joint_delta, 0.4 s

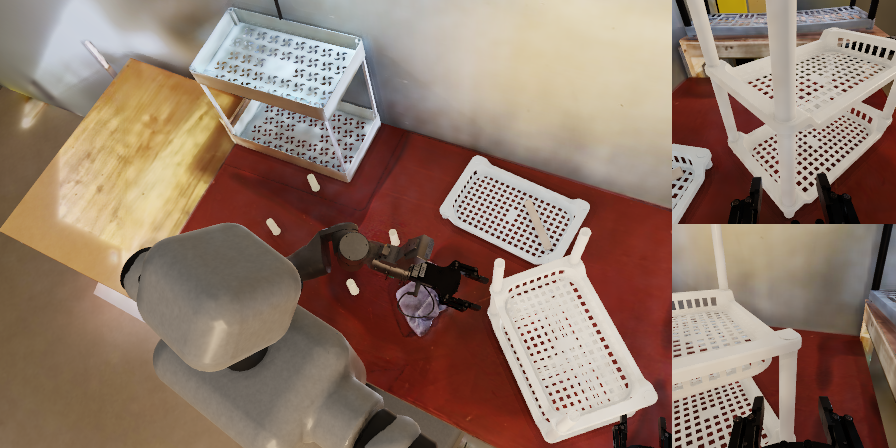R joints -53 43 36 -77 61 -31 61, 283 -518 123, 91 40 -9, 41 -91 0, 51. L joints -10 16 47 -103 -10 21 -29, 342 -169 125, 24 -93 -26, -97 -25 0, 51. Camera 0 -347 1240, 25 41 -88, 57 -80 -20

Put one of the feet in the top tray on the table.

R490503501495507497496501 L500501499494499504500501
